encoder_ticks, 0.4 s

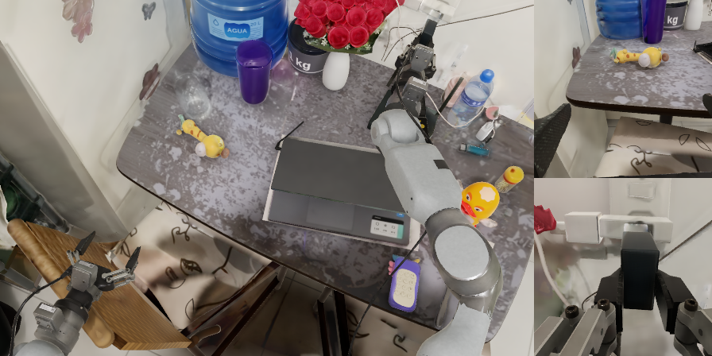R joints -147 -68 88 39 121 16 31, 942 -345 259, 94 -33 -7, -33 -94 -6, 25. L joints 11 24 60 -134 -77 -23 -8, 423 332 157, 93 -25 -27, -26 -97 -1, 100. Camera 78 7 1177, 45 1 -89, 6 -100 2
373,1272,3045,2497,3427,2229,2399,25,2175,2327,2727,522,1176,1781,1961,100

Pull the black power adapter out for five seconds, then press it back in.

373,1272,3045,2495,3427,2229,2399,0,2175,2327,2727,522,1176,1781,1961,100
